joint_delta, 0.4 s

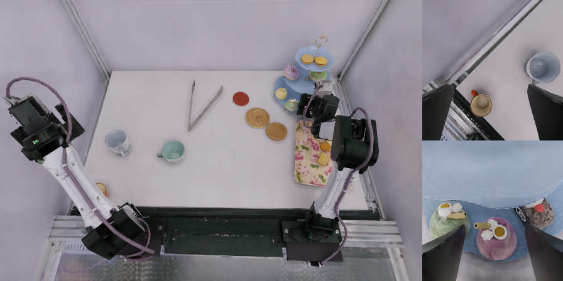R joints -10 116 56 39 -9 -3, 522 -367 60, 94 0 -34, 0 -100 0, 68. L joints 42 61 78 -56 -4 -3, 198 497 302, 53 57 -63, 73 -69 -1, 86. Camera -178 14 941, 50 3 -86, 3 -100 -2

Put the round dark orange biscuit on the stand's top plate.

R478320350439488494487 L500500500500500500501
